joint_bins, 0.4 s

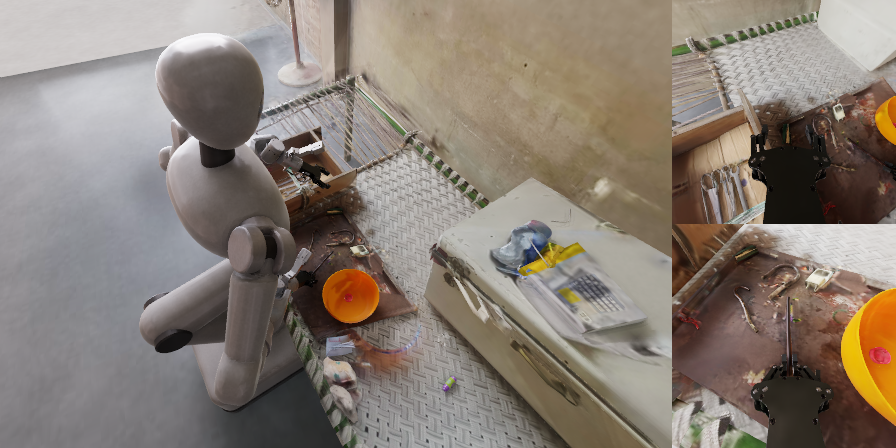R joints -36 28 -46 -102 11 4 -29, 179 -62 33, 71 28 -65, 37 -93 0, 9. L joints 18 44 7 -121 -36 40 -4, 410 201 220, 69 -37 -62, -47 -88 0, 68. Camera -70 -630 1181, 32 51 -80, 85 -53 1

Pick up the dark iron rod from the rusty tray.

131 125 128 137 128 123 130 0 128 128 128 128 128 128 128 255
